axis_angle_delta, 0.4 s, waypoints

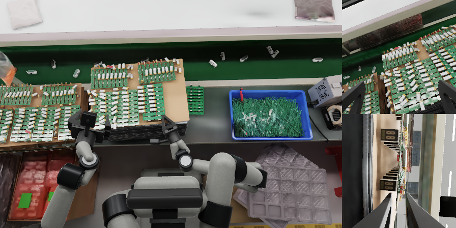R 351 31 280, 90 43 -8, 7 4 100, 17. L 273 266 555, 92 0 -39, -12 -95 -28, 89. Camera 21 -21 1337, 31 2 -95, 2 -100 -1

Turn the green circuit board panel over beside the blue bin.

right position: 0.9 0.2 0.0; rotation: -0.13 0.95 0.30 0.3; gripper: 1.7
